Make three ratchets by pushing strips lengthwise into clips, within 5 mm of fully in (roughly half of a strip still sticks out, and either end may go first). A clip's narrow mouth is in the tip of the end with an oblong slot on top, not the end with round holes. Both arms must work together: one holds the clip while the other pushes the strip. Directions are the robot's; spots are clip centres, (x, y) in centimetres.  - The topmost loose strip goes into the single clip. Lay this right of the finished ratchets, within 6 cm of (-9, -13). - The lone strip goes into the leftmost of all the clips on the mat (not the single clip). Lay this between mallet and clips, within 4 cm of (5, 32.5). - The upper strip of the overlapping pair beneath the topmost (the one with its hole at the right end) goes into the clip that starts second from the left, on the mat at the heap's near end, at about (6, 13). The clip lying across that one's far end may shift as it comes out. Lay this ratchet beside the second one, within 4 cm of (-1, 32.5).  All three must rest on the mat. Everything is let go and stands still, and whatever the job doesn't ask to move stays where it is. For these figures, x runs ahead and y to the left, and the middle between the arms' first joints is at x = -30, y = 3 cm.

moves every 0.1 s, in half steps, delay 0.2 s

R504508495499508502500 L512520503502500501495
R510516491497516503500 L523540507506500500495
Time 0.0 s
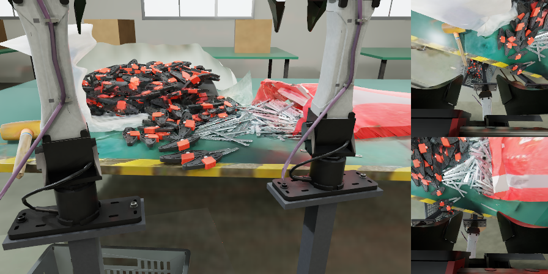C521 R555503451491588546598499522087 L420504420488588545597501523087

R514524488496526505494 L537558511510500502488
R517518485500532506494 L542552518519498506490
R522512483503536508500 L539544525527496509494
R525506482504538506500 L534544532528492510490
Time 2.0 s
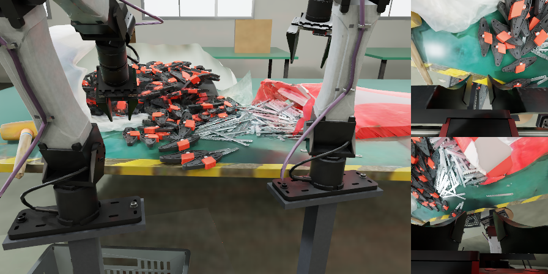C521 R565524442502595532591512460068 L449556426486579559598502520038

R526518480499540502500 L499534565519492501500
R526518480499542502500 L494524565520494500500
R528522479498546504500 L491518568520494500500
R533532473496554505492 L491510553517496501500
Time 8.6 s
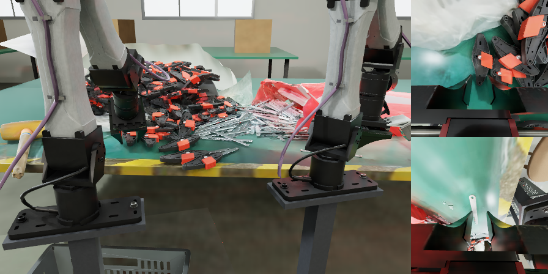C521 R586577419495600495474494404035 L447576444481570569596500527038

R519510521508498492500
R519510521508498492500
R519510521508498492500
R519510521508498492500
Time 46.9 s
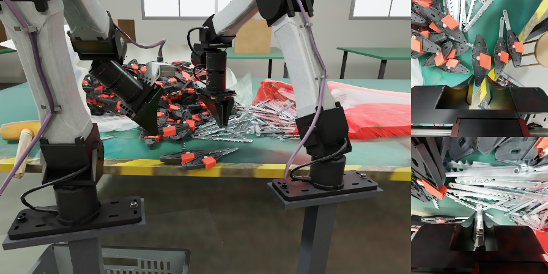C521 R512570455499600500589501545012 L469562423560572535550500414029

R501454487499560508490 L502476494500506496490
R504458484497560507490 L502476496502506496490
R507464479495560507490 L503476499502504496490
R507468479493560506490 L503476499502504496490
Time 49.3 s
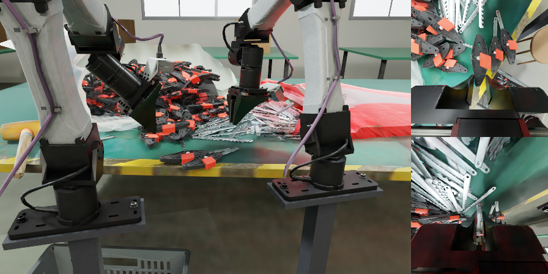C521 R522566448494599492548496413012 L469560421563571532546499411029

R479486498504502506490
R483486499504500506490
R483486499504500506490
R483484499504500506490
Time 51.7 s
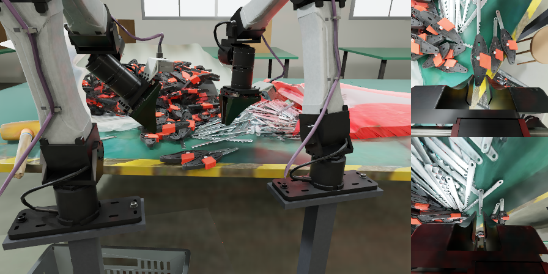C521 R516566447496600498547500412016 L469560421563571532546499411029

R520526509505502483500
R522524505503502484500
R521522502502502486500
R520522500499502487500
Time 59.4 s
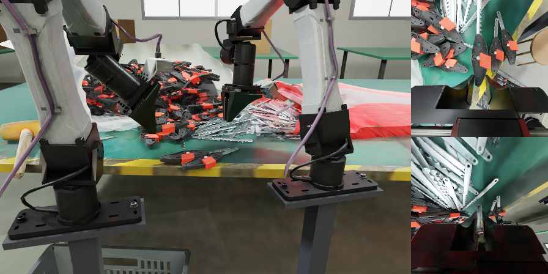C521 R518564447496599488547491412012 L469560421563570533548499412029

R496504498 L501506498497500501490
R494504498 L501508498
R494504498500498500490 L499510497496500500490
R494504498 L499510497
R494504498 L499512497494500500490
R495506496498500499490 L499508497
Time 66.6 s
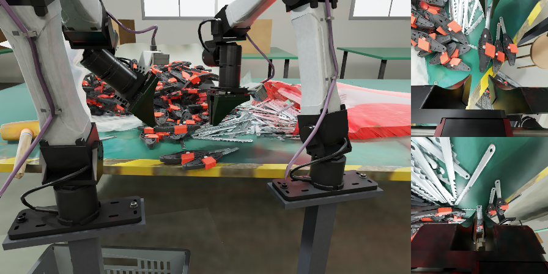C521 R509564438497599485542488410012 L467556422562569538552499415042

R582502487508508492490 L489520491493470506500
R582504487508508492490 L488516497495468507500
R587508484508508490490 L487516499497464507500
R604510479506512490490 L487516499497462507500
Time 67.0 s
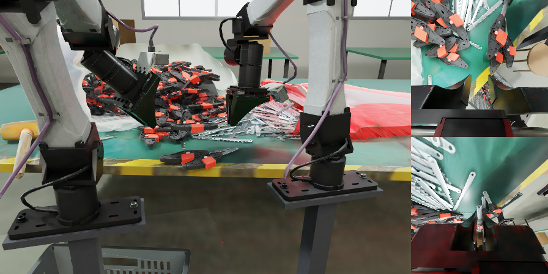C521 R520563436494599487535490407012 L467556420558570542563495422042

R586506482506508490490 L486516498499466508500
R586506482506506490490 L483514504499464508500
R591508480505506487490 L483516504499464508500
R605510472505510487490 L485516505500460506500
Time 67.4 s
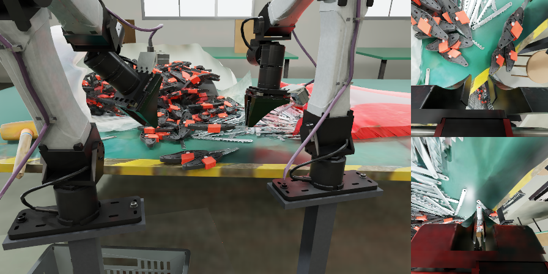C521 R531563433493599489527492404012 L468556420552571547571494430042

R588510476504506486490 L483514504501466507500
R587510474503504488490 L482512506501462507500
R590512471501504487490 L482512507503460508500
R603512465501508487490 L482512507502458510500
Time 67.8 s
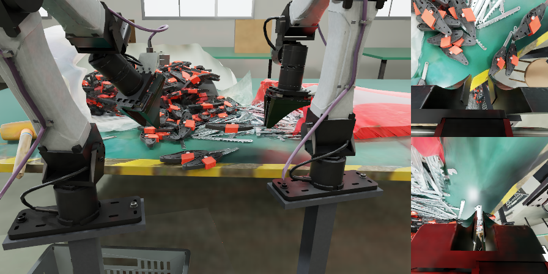C521 R542563431492599493518494402012 L468557420546572553580494440042

R581510471501504487490 L480512507503464508500
R571516471501500487490 L478510510503456508500
R570526469498500488490 L478512510503448508500
R558544470498498488490 L480510511503440508500
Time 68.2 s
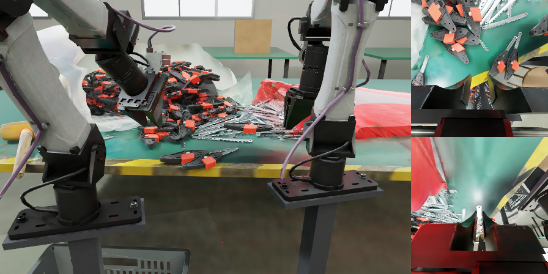C521 R555563429491600496509497400012 L469557420536573558588494452042

R543558479498496488490 L478508512505434509500
R525548487498492488490 L471508516505430509500
R521532491498494488490 L469506517507428509500
R520520493496494490490 L468506519507426509500
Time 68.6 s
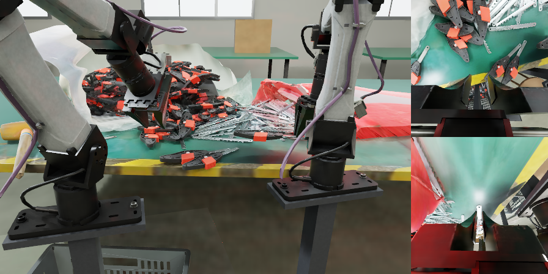C521 R561568426491600497507497400012 L471557420523574563595495471042

R518518488494496489490 L469502522507426509500
R516518483491496490490 L468496525509428510500
R516516483491496490490 L467496523509428510500
R514514482490498492490 L463502517506434511500
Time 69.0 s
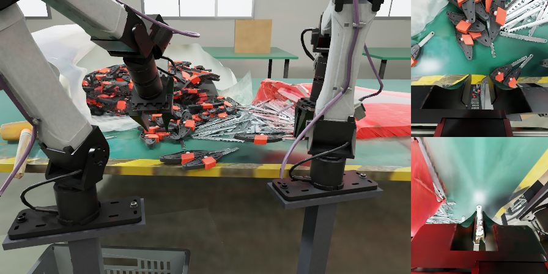C521 R561569427492600499508500400012 L471559422504575566600496498042

R510510487494498493490 L462508512504440512500
R506506492 L457518519504454512500
R502502494 L456524523505466515500
L456526523505478515500
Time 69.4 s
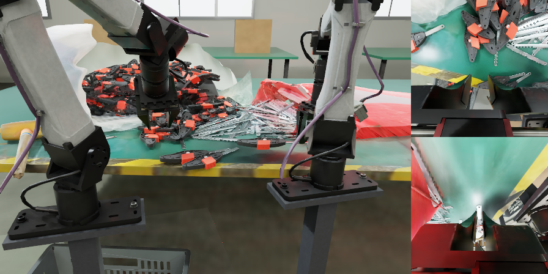C521 R563571425496600496509496401012 L471560425488575565597496523042

L461522527508482512500
L462516529509484510500
L463518526508488512500
L464520519506490511500
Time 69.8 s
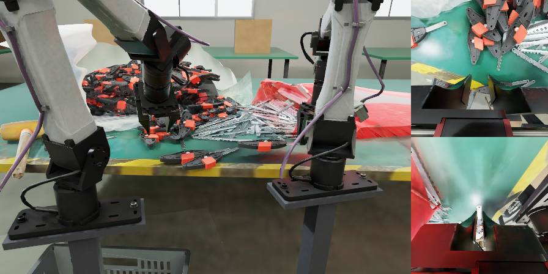C521 R563572425497600495510495401012 L470563427483576562596498529042

L464520518505492513500
L466522514504492512500
L466526509503494514500
L467524506501494513500
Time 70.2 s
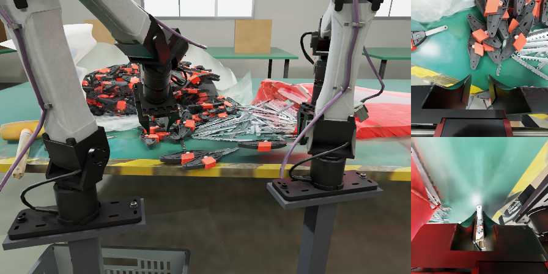C521 R563572425497600495510495401012 L469564431482575564595496532042

L467520501501494513500
L468518498501494513500
L469516496501494513500
L469516496499494513500
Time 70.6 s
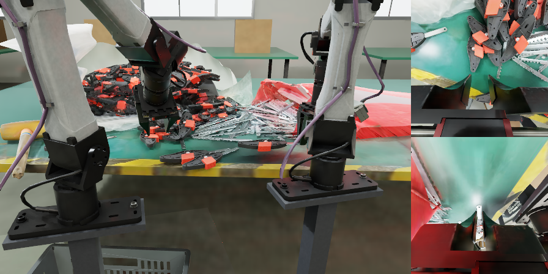C521 R563572425497600495510495401012 L468565432481574564595496532042

L468518493499494513500
L470514494499494513500
L477508497500496511500
L486500503501496507500
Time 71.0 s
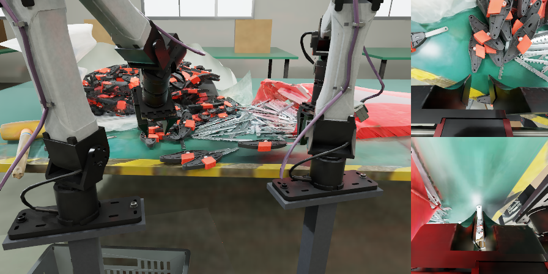C521 R563572425497600495510495401012 L467567432480574564594498533042

L492498503
L497498501
hold
hold
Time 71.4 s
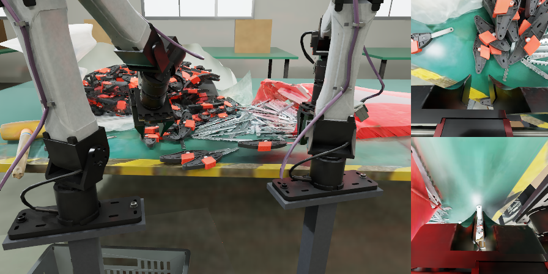C521 R563571425497600495510496401012 L465568432476573564594502534042

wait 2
R500510500
R500518500
R501522503
R501518507
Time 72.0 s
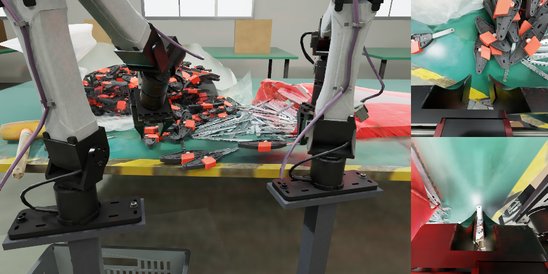C521 R563572425497600495510495401012 L464567432475573564594502535042

R502518510
R503522508
R501526507
R501528507
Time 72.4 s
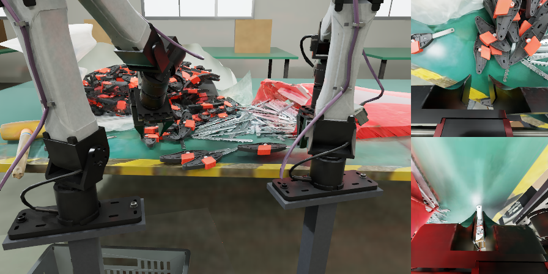C521 R563573424497600496510496401012 L464567432475573564594502535042

R501522507
R501516507
R501510507
R502510505
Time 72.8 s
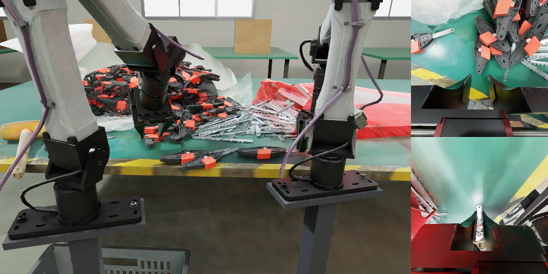C521 R563576424497600496510496401012 L464567432475573564594502535042

R503510503
R501510503
R501508503
R501506503
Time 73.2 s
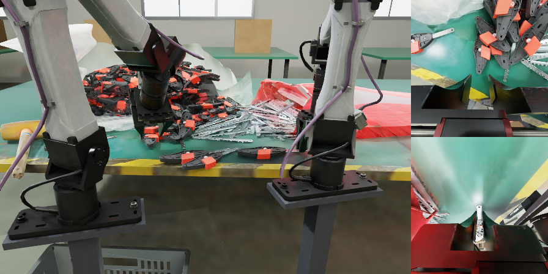C521 R563577425497600496510496401012 L464567432475573564594502535042

R501504503
hold
hold
R501500503500500500514
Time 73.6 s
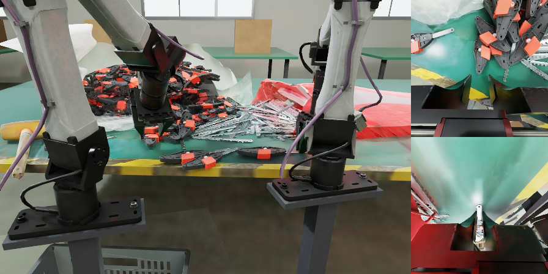C521 R563577425497600495510495401012 L464567432475573564594502535042

R501500503500500500514
R501500503500500500513
hold
hold
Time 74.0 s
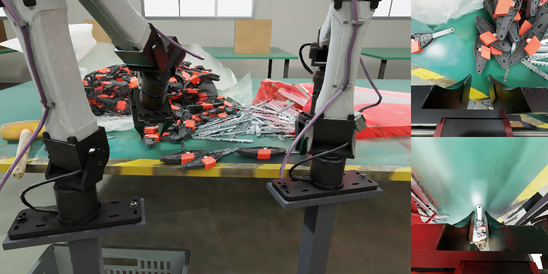C521 R563578425497600495510495401024 L464568432475573564594502535042

hold
R500474500
R500452500
R494426504
R489404506500502500500
R463414511500510500500
R438434513496516500500
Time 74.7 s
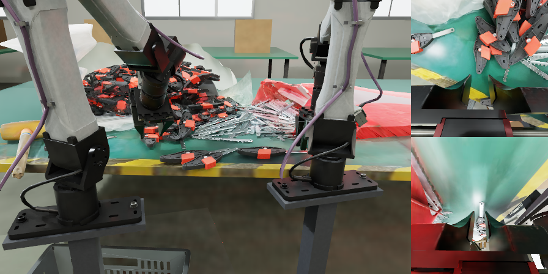C521 R564575426497600496510496401025 L464567432475573564594502535042

R441458501493516501500
R442466510494524500500
R439472522496528500500
R425472534496528498500
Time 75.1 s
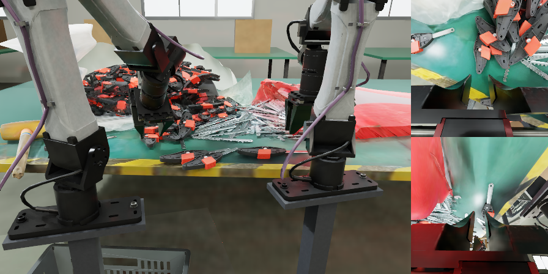C521 R557566431498600499508499400025 L464567432475573564594502535042

R447480523496526500500
R449482522494528498500
R449482524496528498500
R439480531496526498500
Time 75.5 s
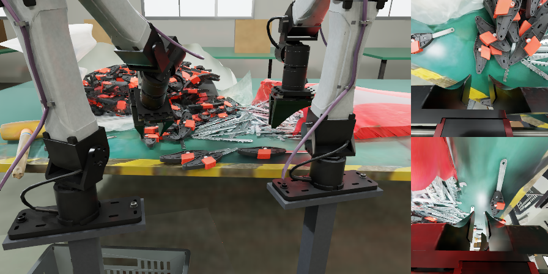C521 R546564437498600500499500400025 L464567432475573564594502535042

R452496526496524498500
R469508517497522497500
R478516510499518497500
R486516512503512499500
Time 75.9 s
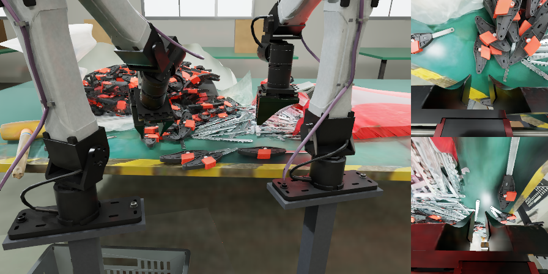C521 R538564441498600498490498400025 L464567432475573564594502535042

R494518510503508499500
R498520504
R500520500
R499520497
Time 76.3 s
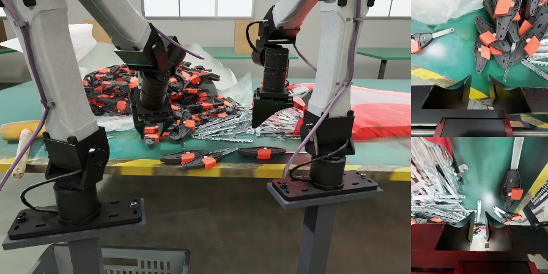C521 R536566442498600499486499401025 L464567432475573564594502535042

R499520497
R499518497
R498512499
R498506499
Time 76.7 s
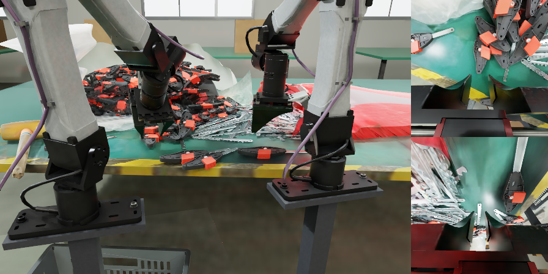C521 R536569442498600499485498401025 L464567432475573564594502535042

hold
R500502496
R500502494
R500502494
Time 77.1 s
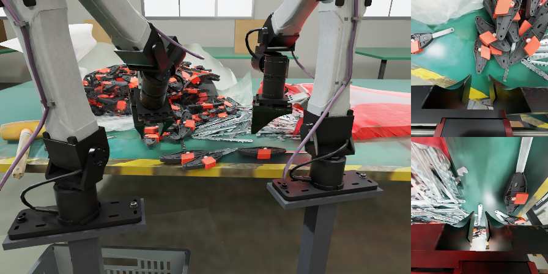C521 R536570443498600499485499401025 L464567432475573564594502535042

R500502494
R502502496
hold
hold
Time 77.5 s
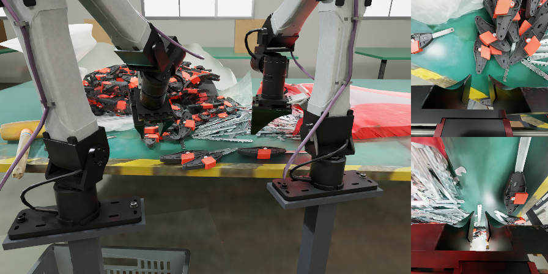C521 R535571442498600499484499401025 L464567432475573564594502535042

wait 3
R504516500 L498512510500504500500
R506528500499502497500 L495524517500506500500
R506528502 L496524520501506498500
R503522508 L494522526503506499500
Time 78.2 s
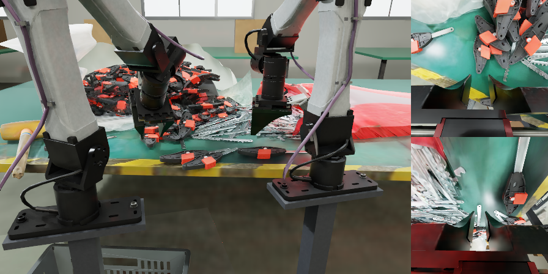C521 R535571442498600499484498401025 L464568432475573563594502535042

R501512513506502500500 L496518524504506500500
R501510513506502500500 L497518523504506500500
R501510513506502500500 L496516520504506500500
R502510512 L494512519506506500500
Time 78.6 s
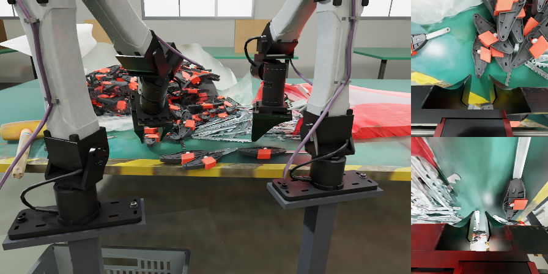C521 R536575441499600496484496401025 L464572434476575562594502533042

R502510512 L494514519506504500500
R502510512 L493516517
R502510512 L492518514
R502506512 L494512510
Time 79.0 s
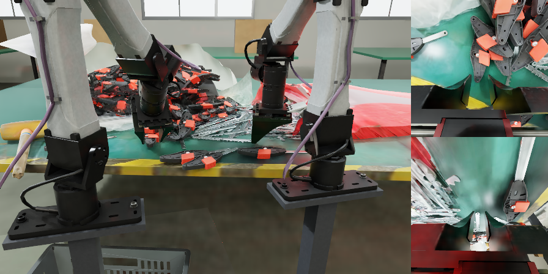C521 R536577441499600497483497401025 L464573437478574563595502532042

R502504512 L495508507
R502502512 L497506503
R501502509 L495506502
R501500509 L495506502
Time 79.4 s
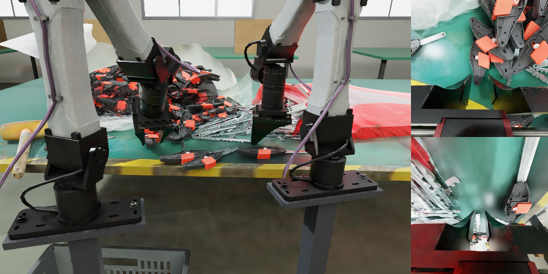C521 R536577441499600497483497401025 L463575438478574563595501532042

R501500507 L494508500
R502500505 L494508498
L497504497
hold
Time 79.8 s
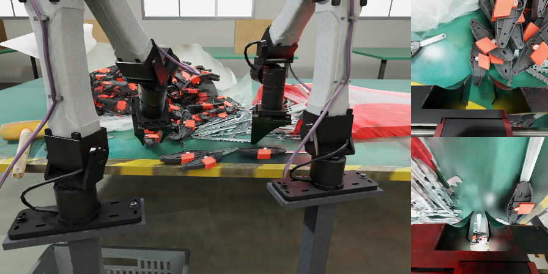C521 R536578442499600499483499401025 L463575438478573565595501531042

hold
hold
R501500498500500500475 L500500500498500499460
R500500500500500500475 L500500500498500499460
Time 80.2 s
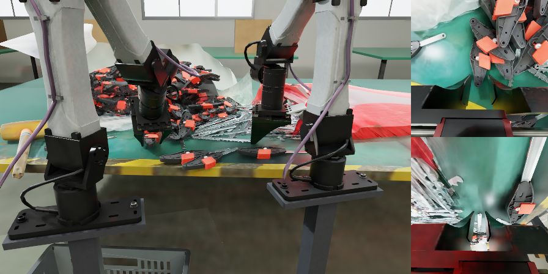C521 R536578442499600499483499401025 L463575438478573565595501531042

R501500498499500502487 L500500500498500499471
R500500500499500502489 L500500500500500500471
R498500499500500500489 L500500500500500500471
R498500499500500500489
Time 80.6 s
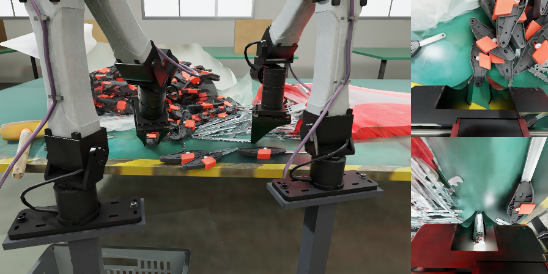C521 R536578442499600499483499401012 L463575438478573565595501531029

R501488498 L490496498493500497490
R503476497 L481494494484500496490
R516476487 L464484487473500491490
R531476478 L455476479464500492490
R544478468498500499490 L459466470457502488490
R548482457 L466458462452506486490
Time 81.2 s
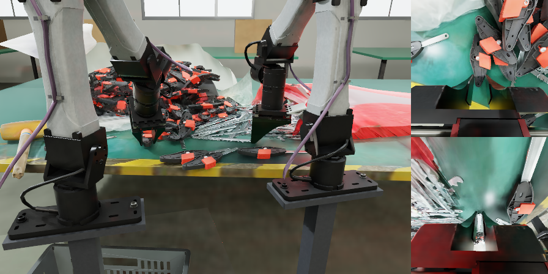C521 R537577442499600499482499402012 L459575439480578559595500532029

R534496465497494497490 L479462452456508486490
R521506472497492497490 L485474442459508489490
R508504482498492499490 L491494423466508492490
R505496493500494500490 L494496417476506494490
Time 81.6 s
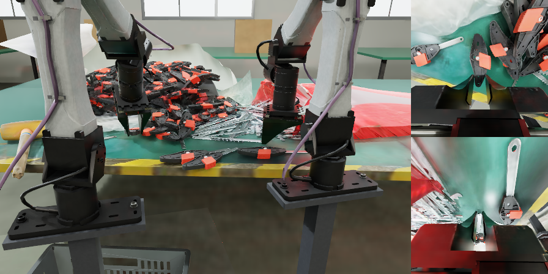C521 R543577438500600499480499402012 L452568438484588546594499534029

R505496493 L496490438488504497490
R504496495 L500488454492504499490
R505496493500496500514 L501490472494504500490
R504496495500496500512 L502494479
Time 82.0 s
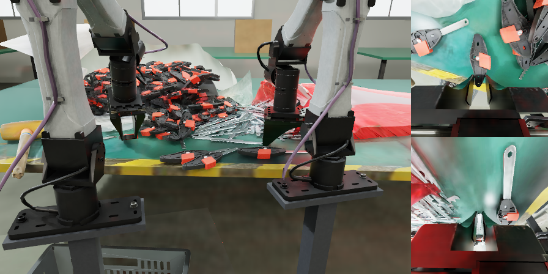C521 R543578438500600498482498402012 L450568430487592537595500532029

R502496494501498498510 L501494481
R502496496 L501494481
R502496496 L503494484
R501496498 L500494489
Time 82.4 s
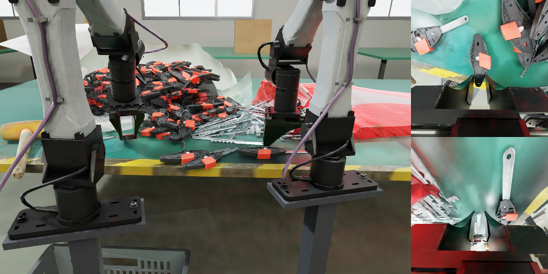C521 R543578437500600498483498402023 L450568429487592536595501531029

R488494504 L501498492
R474494506 L502502496
R464492509
R456492512
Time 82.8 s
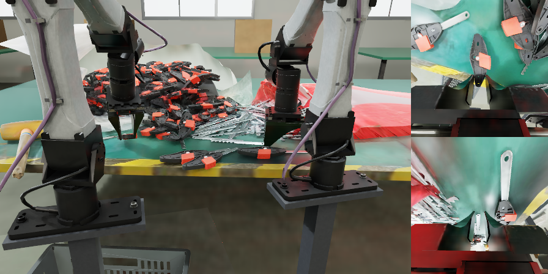C521 R544578437501600498483498401023 L450567427488593535595501531029

R466492514
R471490518501506503500
R474492515499506502500
R472494514
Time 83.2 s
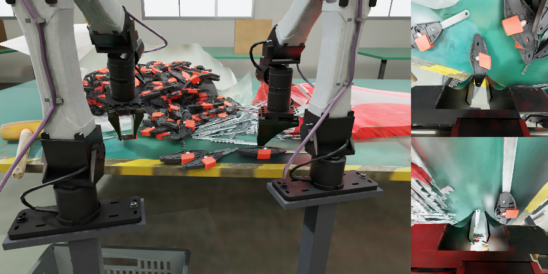C521 R539577437501600499485499401023 L450567427488593535595501531029

R470496514
R476502511
R478508510
R483508510
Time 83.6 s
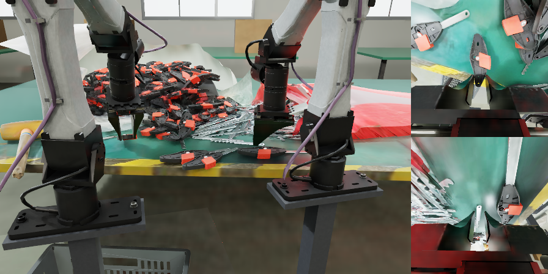C521 R536577437501600500484500401023 L450567427488593535595501531029

R484506513
R486502513
R485500515
R486500513
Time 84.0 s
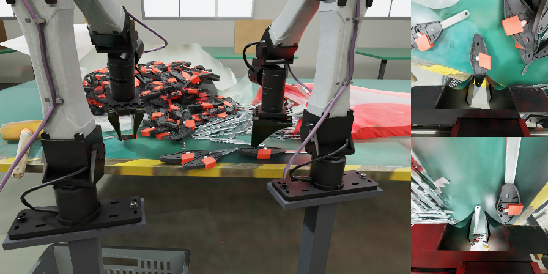C521 R536578437501600498484498401023 L450567427488593535595501531029

R486500513
R488500512
R492500510
R495500507
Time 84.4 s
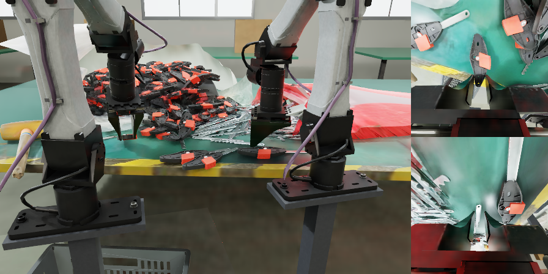C521 R535578438501600498483498401023 L450567427488593535595501531029

R496500505
R497500503
R497500503
hold
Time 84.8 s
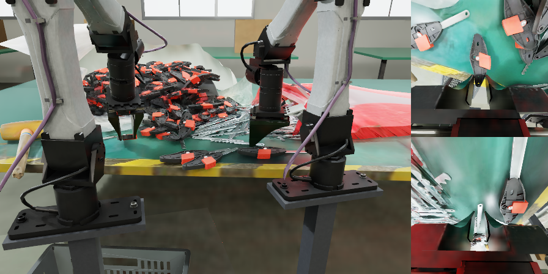C521 R534578439501600498482499402023 L450567427488593535595501531029

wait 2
R497500501499500502477
R497500501499500502477
R499500497499500502488
R500500496500498500488
R502502496500500500488
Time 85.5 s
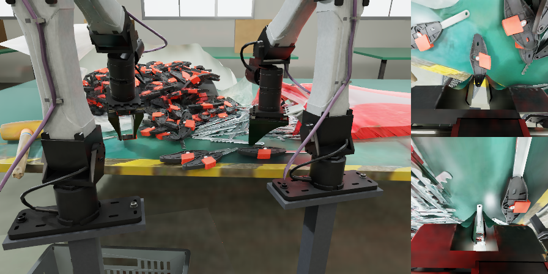C521 R534578439501600499482499402012 L450567427488593535595501531029

R500500494500498500490
R499496491500496500490
R501498487500494500490
R500498485500492500490
R500500485500492500490
R500500485500492500490
R500500485498494499514
R502500486498494499507
R502500486498494499506
